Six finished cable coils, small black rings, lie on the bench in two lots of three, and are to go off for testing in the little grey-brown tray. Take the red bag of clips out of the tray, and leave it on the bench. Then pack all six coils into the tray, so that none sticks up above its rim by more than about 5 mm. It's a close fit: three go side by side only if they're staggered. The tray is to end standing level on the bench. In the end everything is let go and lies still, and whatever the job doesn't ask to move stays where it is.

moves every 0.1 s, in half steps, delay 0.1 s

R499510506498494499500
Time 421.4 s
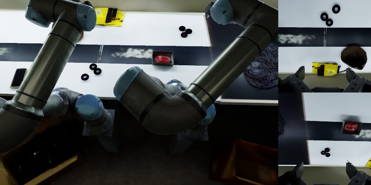C560 R588638430501587548400501500088 L430640436500588548400498503088

R497536526493480496500
R488576553485458489500
R472622578478438485500
R446662591472420480500
R415696592472408477500
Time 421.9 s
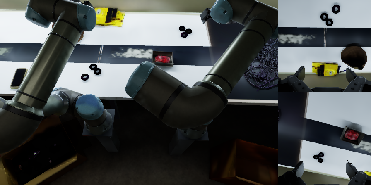C560 R583657442493593537406507466088 L430640436500588548400498503088

R385718582471398474500
R361730559471396474500
R347730530471396474500
R350714500473404478500
R367686480479416481500
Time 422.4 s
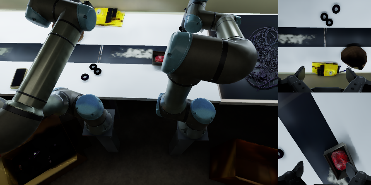C560 R550712453496600506467505406088 L430640436500588548400498503088

R398642470485434487500
R436590475492458491500
R473540487495480497500
R492510498
hold
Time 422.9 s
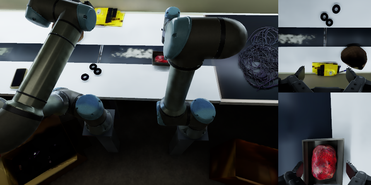C560 R539727449500600500492500400088 L430640436500588548400498503088

hold
hold
hold
R508502502500502500475
R515504502500502500475
R522508501500502500475
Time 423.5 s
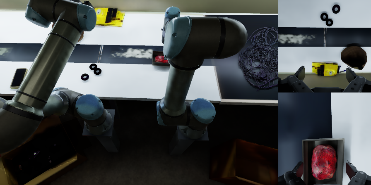C560 R540727450500600500491500400071 L430640436500588548400498503088

R521510500500500500491
R518512501
R516514500
R514516499
R513516501
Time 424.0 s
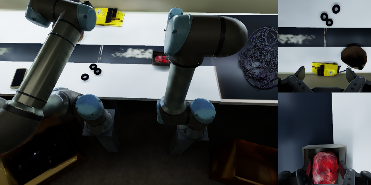C560 R544730450500600500491500400062 L430640436500588548400498503088

R512520500
R510526499
R506530494
R503532495
R500530496
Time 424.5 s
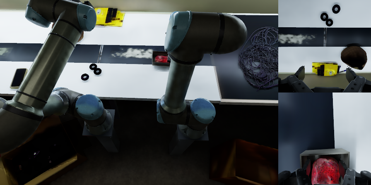C560 R546735449500600500491500400062 L430640436500588548400498503088

R501530498
R500526500
R501524503
R501514507
R501506507
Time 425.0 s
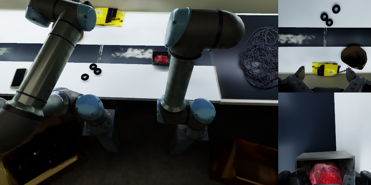C560 R546741450500600500491500400062 L430640436500588548400498503088

R500490504
R499480497
R495478497
R490482497
R485496498
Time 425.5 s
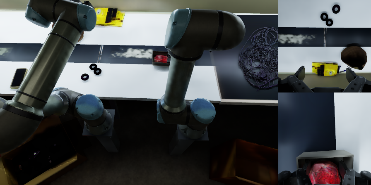C560 R545738450500600500491500400062 L430640436500588548400498503088

R485506498
R489518503
R497522505
R501520503
R500514500
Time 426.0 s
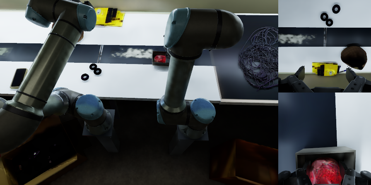C560 R544741450500600500491500400062 L430640436500588548400498503088

R501508498500500500460
R501502498500500500460
R501500498500500500460
R499500497500500500460
R499496497500500500460
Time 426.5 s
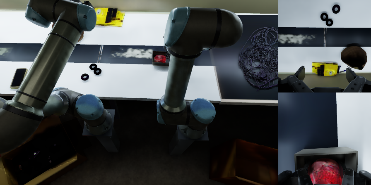C560 R544741450500600500491500400058 L430640436500588548400498503088

R501492498500500500460
R500482500
R500476500
R499468502
R499468502
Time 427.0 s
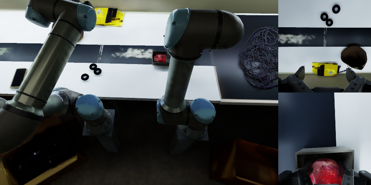C560 R544738450500600500491500400058 L430640436500588548400498503088

R501466503
R499468502
R500466500
R499468502
R499468502
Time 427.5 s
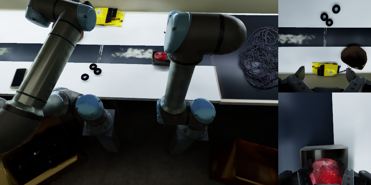C560 R544731450500600500491500400058 L430640436500588548400498503088

R499472502
R499480502
R499490502
hold
hold
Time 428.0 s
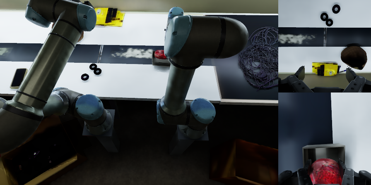C560 R544727450500600500491500400058 L430640436500588548400498503088

hold
R506498522500506500490
R525496569500516500490
R551498628500528500490
R571502662500536500490
R573508654500534500490
R556510608498526499490
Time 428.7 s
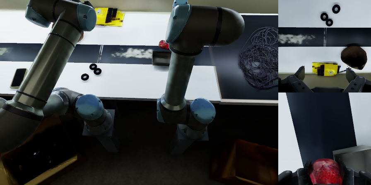C560 R554727476500600500472500404058 L430640436500588548400498503088

R529508551498512499490
R509504512
hold
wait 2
R503514499
R501526498
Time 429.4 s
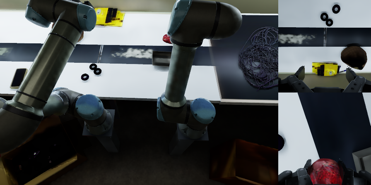C560 R558728482500600500467500406058 L430640436500588548400498503088

R500536500
R500534500
R500534500
R500534500
R500524500
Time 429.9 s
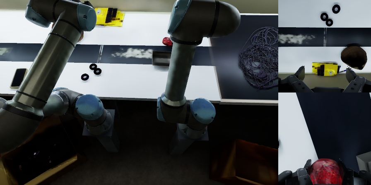C560 R558736482500600500467500406058 L430640436500588548400498503088

R500522500
R499522497
R499520497
R500516500
R500516500
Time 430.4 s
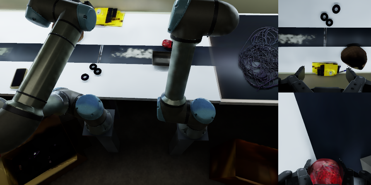C560 R558740482500600500467500406058 L430640436500588548400498503088

R500516500500500500518
R500510500500500500518
R500504500500500500518
R500502500500500500514
R500490500
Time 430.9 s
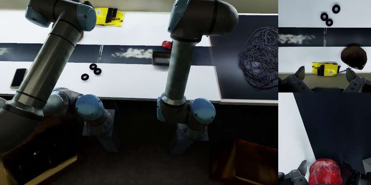C560 R558742482500600500467500406076 L430640436500588548400498503088

R500480500
R500470500
R499466502
R499464502502500501487
R499464502502500501487
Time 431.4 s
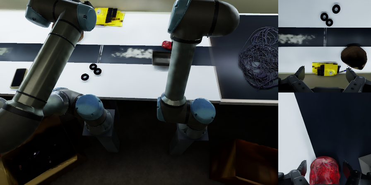C560 R558736482500600499467499406076 L430640436500588548400498503088

R499476502500500500487
R501488503
hold
hold
hold
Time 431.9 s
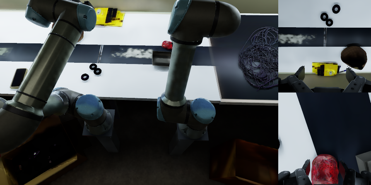C560 R558733482500600500467500406063 L430640436500588548400498503088

R503500511500504500500
R512496544500512500500
R528494589500524500500
R543494628500536500500
R554498648500546500500
R558502653500550500500
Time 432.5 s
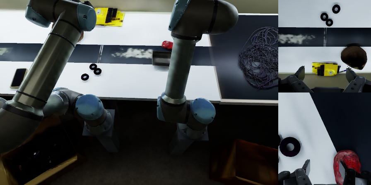C560 R565732506500600500445500416063 L430640436500588548400498503088

R560506645500548500500
R553508625500542500500
R545508595500534500500
R528506560500522500500
R516504525500510500500
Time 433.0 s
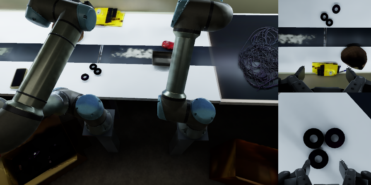C560 R575734528500600500425500434063 L430640436500588548400498503088

R506502506
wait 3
R501510503
R499520506
R499530506
R497528505
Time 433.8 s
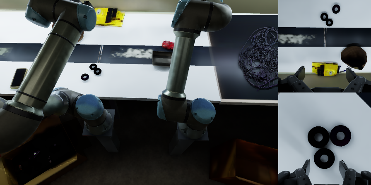C560 R576737530500600500424500435063 L430640436500588548400498503088

R498526503
R497526501
R498520499
R498516499
R498508499500500500460
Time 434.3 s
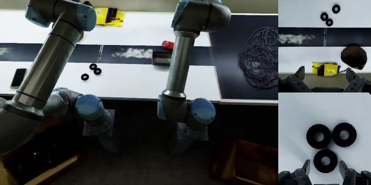C560 R576741530500600500424500435063 L430640436500588548400498503088

R498504499500500500460
R498498499500500500460
R497494501500500500460
R497488501500500500460
R497482501500500500460
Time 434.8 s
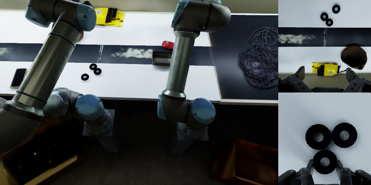C560 R576742530500600499424500435049 L430640436500588548400498503088

R499474502
R499468502
R499466502
R499466502
R499466502
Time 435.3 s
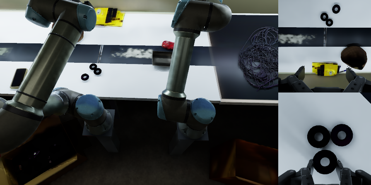C560 R576735530500600499424499435049 L430640436500588548400498503088

R499466502
R499476502
R499488502
R499496502
R497496501
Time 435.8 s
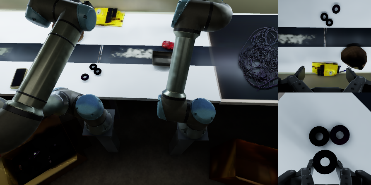C560 R576732530500600500424500435049 L430640436500588548400498503088

R497496501
R499496502
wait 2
R494496494
R485492478
R469486453
R456480427
R444476404
R436476381
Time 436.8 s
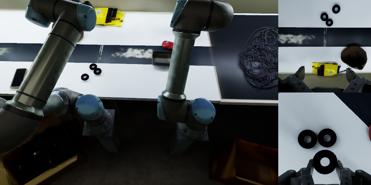C560 R567728516500600500424500435049 L430640436500588548400498503088

R431478362
R429482345
R431488334
R435496327
R442502327
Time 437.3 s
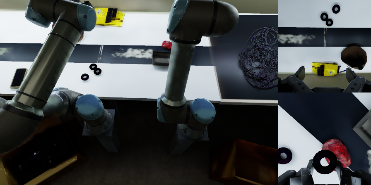C560 R553725484500600500424500435049 L430640436500588548400498503088

R450508333
R459512350
R466516373
R477514402
R487510438
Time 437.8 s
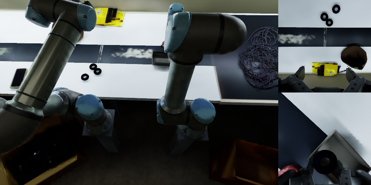C560 R544727451500600500424500435049 L430640436500588548400498503088

R495504472
R498502495
hold
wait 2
R500514500
R500524500
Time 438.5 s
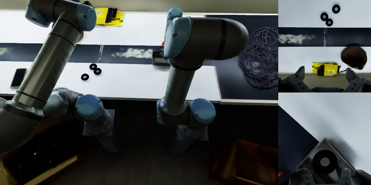C560 R543729448500600500424500435049 L430640436500588548400498503088

R501532498
R501530498
R501530498
R501528498
R502528497
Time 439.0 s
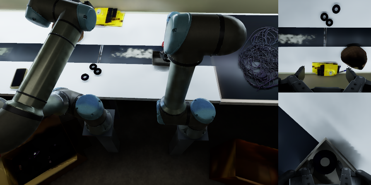C560 R543734448500600500424500435049 L430640436500588548400498503088

R505528496
R505524496
R505520496
R504514498500500500514
R504512498500500500506
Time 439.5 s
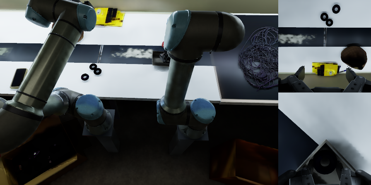C560 R544739448500600500424500435051 L430640436500588548400498503088

R503506499500500500506
R501504498
hold
hold
R501496498
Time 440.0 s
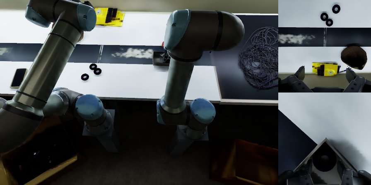C560 R544739447500600500424500435055 L430640436500588548400498503088

R501490498
R500478500
R499470502
R498476503
R496476502
R495474504
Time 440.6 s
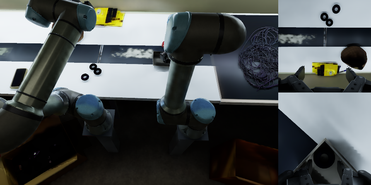C560 R544735447500600500424500435055 L430640436500588548400498503088

R495476504
R496476502500500500507
R497472501500500500507
R497476501500500500507
R499488502
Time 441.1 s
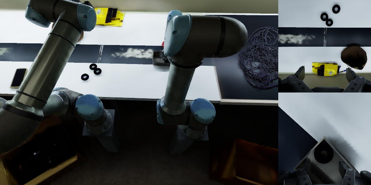C560 R543730448500600500424500435063 L430640436500588548400498503088

hold
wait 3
R503498511500504500500
R514494545500512500500
R532490589500526500500
R555490635500540500500
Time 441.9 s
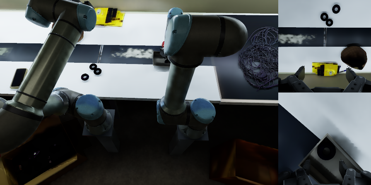C560 R545728455500600500420500440063 L430640436500588548400498503088

R575492664500552500500
R592498683500558500500
R605506688500562500500
R617516683500564500500
R621522668500562500500
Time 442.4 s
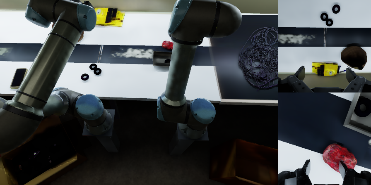C560 R566728495500600500402500481063 L430640436500588548400498503088

R618528645500556500500
R604528617500548500500
R585526585500538500500
R554518551500524500500
R525510521498510499500
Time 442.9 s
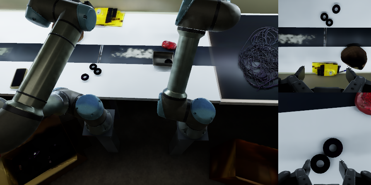C560 R587733520500600500401500516063 L430640436500588548400498503088

R507504504
hold
hold
hold
R500512500
R500522500
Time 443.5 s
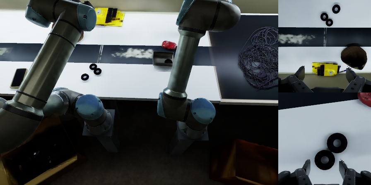C560 R588734521500600500401501517063 L430640436500588548400498503088

R500528500
R498530499
R498528499
R498526499
R500520500
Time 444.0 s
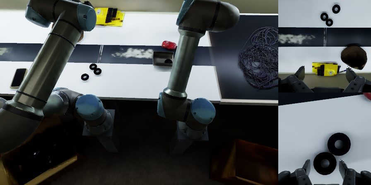C560 R588740521500600500401501517063 L430640436500588548400498503088

R500516500
R500508500500500500460
R499502497500500500460
R499496497500500500460
R498494499499500502460
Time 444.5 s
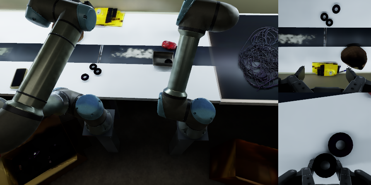C560 R588742521501600500401501517047 L430640436500588548400498503088

R498488499499500502460
R499482502502500501460
R502476501
R502472501
R500468500
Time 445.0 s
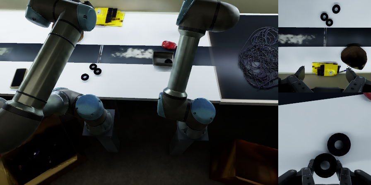C560 R588739521500600500401500517047 L430640436500588548400498503088

R500466500
R502466501
R501468503
R501478503
R499488502
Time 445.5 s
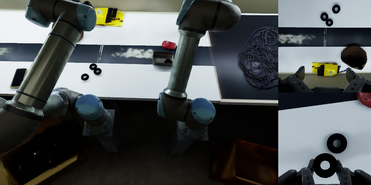C560 R588732521500600500401500517047 L430640436500588548400498503088

R500494500
R500496500
hold
hold
hold
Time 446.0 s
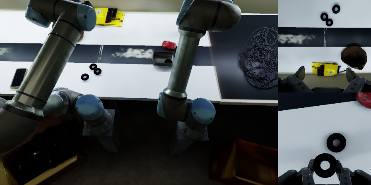C560 R588732521500600500401500517047 L430640436500588548400498503088

R491498492
R461490471
R419482440500498500490
R381478405500496500490
R360478374500494500490
R350480346500494500490
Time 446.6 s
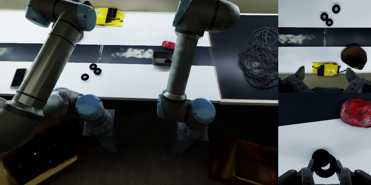C560 R567728502500600500401500514047 L430640436500588548400498503088

R352484327500492500490
R366492316500492500490
R384500319500494500490
R408506335500496500490
R433508367
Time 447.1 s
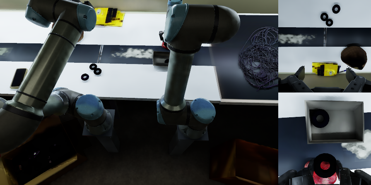C560 R541727465500600500401500510047 L430640436500588548400498503088

R461506416500496500490
R482502462
R496500491
hold
hold
